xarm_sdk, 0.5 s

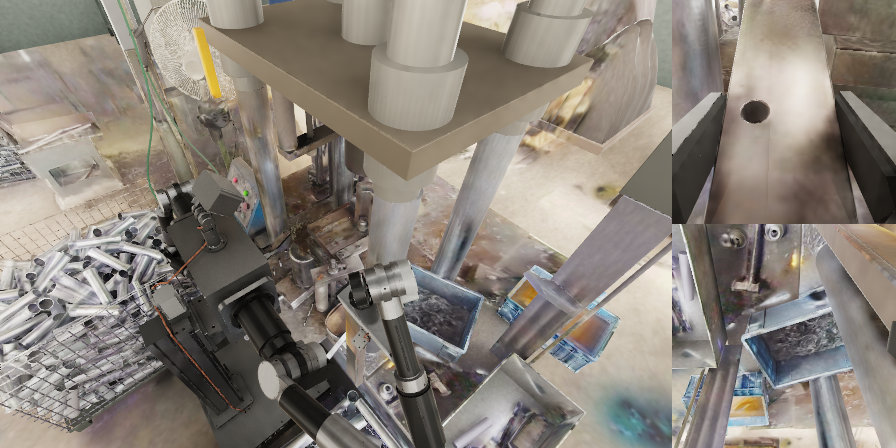R 179 -488 547, 29 1 -96, -1 100 1, 82. L 239 216 117, 97 13 -18, 15 -99 7, 38. Camera -87 -676 1238, 42 54 -73, 79 -61 0
right.set_servo_cartesian([179.3, -488.3, 546.8, 179.5, 16.7, -179.5])
right.set_gripper_position(849)
left.set_servo_cartesian([239.3, 215.9, 116.5, 159.5, -78.7, 28.6])
left.set_gripper_position(393)

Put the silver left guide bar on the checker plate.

right.set_servo_cartesian([179.3, -488.3, 546.8, 179.3, 16.7, -179.5])
right.set_gripper_position(847)
left.set_servo_cartesian([168.5, 224.6, 59.8, 179.9, -64.7, 11.9])
left.set_gripper_position(0)
